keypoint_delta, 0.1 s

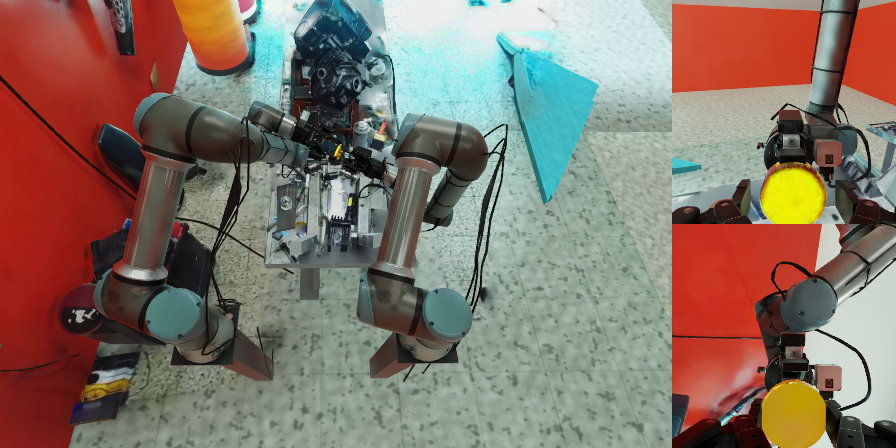R 34 973 807, -90 -36 24, 35 -93 -9, 54. L 24 967 810, 90 36 -25, -26 0 -96, 71. Camera 1203, 2 88 47, 100 -2 0

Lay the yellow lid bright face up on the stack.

R500500500514462496486537504 L503501499510501539489500463
